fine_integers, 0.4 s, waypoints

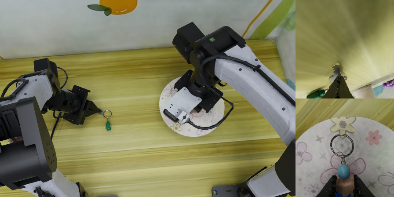R 231 -80 133, -14 11 -98, 72 70 -2, 21. L 284 181 16, 3 -60 -80, 86 -40 33, 0. Camera -10 52 834, 36 -3 -93, -8 -100 0
23136,-8013,13328,-11564,-27332,-721,2081,28406,18070,1627,22051,12634,-3827,0

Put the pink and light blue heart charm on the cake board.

23414,-7948,11612,-11594,-27464,-930,1046,27827,18502,852,22418,12831,-3962,0
